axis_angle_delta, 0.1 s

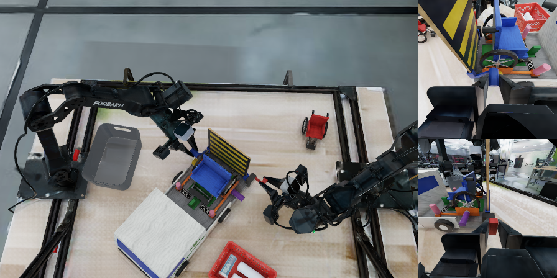R -11 -151 88, 57 74 -34, 79 -61 0, 15. L 78 64 93, -42 -57 -70, -80 61 -2, 17. Camera -309 -5 1013, 42 2 -91, 3 -100 -1

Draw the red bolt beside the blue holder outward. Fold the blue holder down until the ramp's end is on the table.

right position: -0.1 -0.1 0.0; gripper: 3.4
left position: 0.7 -0.5 0.7; rotation: 0.63 0.78 0.00 1.8; gripper: 1.7
